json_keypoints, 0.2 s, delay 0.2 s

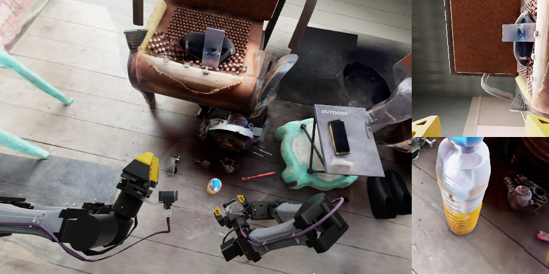R 31 -160 199, 75 25 -61, 43 -89 16, 93. L 130 96 597, 91 -42 6, 6 -1 -100, 56. Camera 14 -3 1057, 36 -7 -93, -3 -100 7
{"right": {"points": [-58.6, -190.5, 272.2, 6.7, -110.2, 189.4, 55.5, -210.1, 207.6]}, "left": {"points": [20.7, 146.0, 589.3, 132.0, 95.7, 558.9, 127.3, 96.5, 634.4]}}

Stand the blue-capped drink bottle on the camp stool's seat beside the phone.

{"right": {"points": [-65.5, -193.8, 248.7, 6.4, -98.1, 191.5, 55.4, -199.9, 194.4]}, "left": {"points": [20.8, 146.1, 589.2, 132.0, 95.7, 558.7, 127.2, 96.5, 634.6]}}
